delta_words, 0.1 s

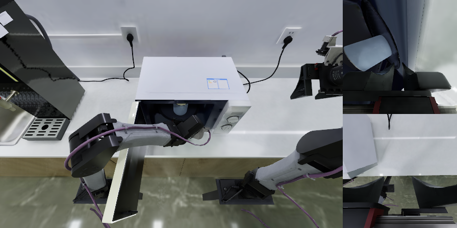R 488 357 322, 1 86 50, 100 -1 -1, 87. L 20 592 355, 11 65 75, -13 76 -63, 23. Camera 668, 0 83 56, 100 0 0

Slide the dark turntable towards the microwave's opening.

R right 0 L right 4 down 2 away 7 tipaway 0 close 1
